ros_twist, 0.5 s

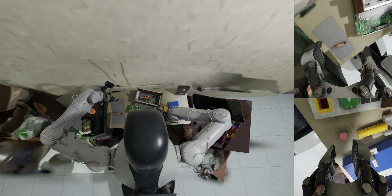R 291 -178 21, 9 24 -97, 93 -37 -1, 35. L 433 260 206, 21 -36 -91, -51 -83 21, 77. Camera 70 -22 1280, 31 0 -95, -5 -100 -2

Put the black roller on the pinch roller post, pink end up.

right_twist: {linear: {x: 0.002, y: 0.006, z: -0.049}, angular: {x: 0.01, y: 0.00, z: 0.00}}
right_gripper: {position: 0.036}
left_twist: {linear: {x: 0.000, y: 0.000, z: 0.000}, angular: {x: 0.00, y: 0.00, z: 0.00}}
left_gripper: {position: 0.078}
